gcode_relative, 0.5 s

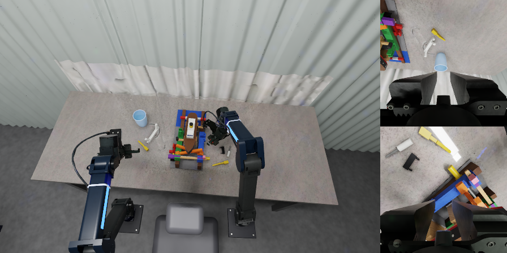R 377 -135 154, -6 25 -96, -70 67 22, 28. L 253 288 311, 57 8 -82, -13 99 1, 24. Camera -82 -27 1173, 47 2 -88, 4 -100 0

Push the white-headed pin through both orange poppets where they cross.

T1 G91 G1 X18.6 Y-71.2 Z-61.5 A-12.0 B3.7 C-36.7 S29.5
T2 G91 G1 X0.3 Y-0.1 Z0.2 A0.0 B0.0 C0.0 S23.8
